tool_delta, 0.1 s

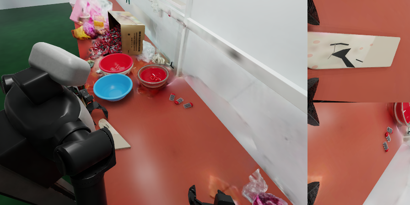R 218 719 181, 15 58 80, 98 0 -19, 92. L -386 942 670, 49 67 -56, -76 0 -65, 86. Camera 966, 0 73 68, 100 0 0

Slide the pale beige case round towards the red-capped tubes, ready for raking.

L494499507500500500499
